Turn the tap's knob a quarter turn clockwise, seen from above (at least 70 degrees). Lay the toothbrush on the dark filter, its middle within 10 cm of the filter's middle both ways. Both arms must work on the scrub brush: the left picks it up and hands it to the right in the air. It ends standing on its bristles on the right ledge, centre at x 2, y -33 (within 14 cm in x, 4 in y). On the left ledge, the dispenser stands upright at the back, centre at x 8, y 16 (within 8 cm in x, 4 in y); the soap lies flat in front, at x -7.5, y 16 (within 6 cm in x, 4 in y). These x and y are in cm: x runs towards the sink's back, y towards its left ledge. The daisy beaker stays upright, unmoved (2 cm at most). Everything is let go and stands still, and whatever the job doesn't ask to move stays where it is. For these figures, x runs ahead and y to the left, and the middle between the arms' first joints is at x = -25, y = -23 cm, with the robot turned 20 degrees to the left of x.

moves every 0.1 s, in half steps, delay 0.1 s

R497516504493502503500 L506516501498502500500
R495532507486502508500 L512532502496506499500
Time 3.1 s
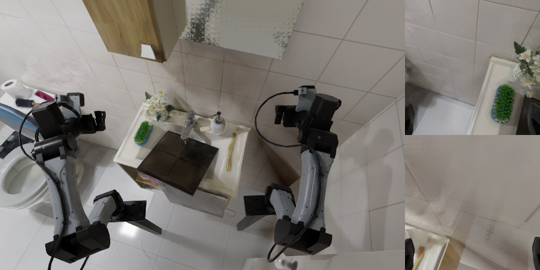C562 R577659367498555583600500502098 L400658360498556583600499503098

R484558509473506513500 L522558504494510501500
R477582512462508517500 L529568508494512501500
R464590505458512518500 L533572510497514504500
R460590496458516516500 L530568514499514504500
R469570492467516512500 L520548514503510505500
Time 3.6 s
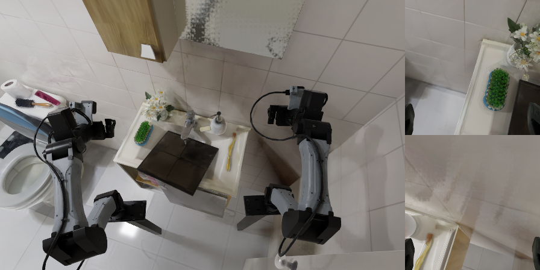C562 R571673370493572569600509500098 L406675360506564577600496496098

R466560487469518510500 L519542516503510505500
R460560486468520508500 L521542516505512505500
R452562485468518508500 L521546516503512505500
R450562476468518506485 L522550514501512504495
R451560470471522503485 L521546516503512505495
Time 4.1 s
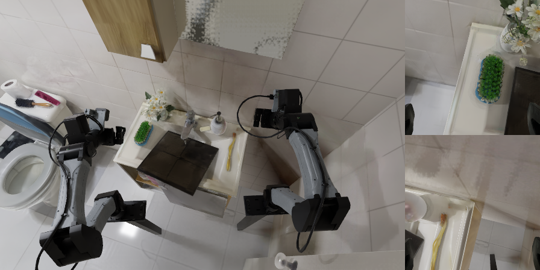C562 R560683368492583555599514493092 L411687361511567573599495489097

R443560467471520501491 L523552517501512504500
R443556460474520497488 L523558517499512504500
R445550457479522492489 L523558517499512504500
R446546453482522490494 L521556518501512504500
R472532468487520491500 L513534517505510505500
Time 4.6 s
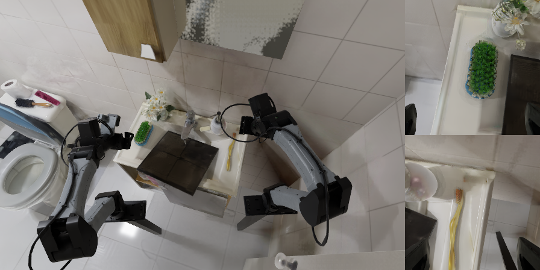C562 R545692361495590542599511489073 L416700362517571568598494482094

R479528470490520490482 L513528517506508503500
R480526468492518486482 L513524517506508503500
R470526464492514486490 L516532513504510503500
R474524466492512486500 L514532511502508502500
R492516478496514489500 L510522510504506503500
